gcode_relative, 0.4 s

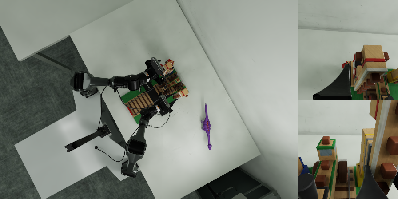R 476 -25 105, 98 4 -20, 4 -100 0, 31. L 464 146 307, 81 5 -58, 7 -100 0, 79. Camera 294 -5 1331, 2 4 -100, 88 -47 0

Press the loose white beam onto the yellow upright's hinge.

T1 G91 G1 X0.9 Y0.3 Z0.0 A0.0 B0.0 C0.0 S0.0
T2 G91 G1 X0.0 Y0.0 Z0.0 A0.0 B0.0 C0.0 S80.1
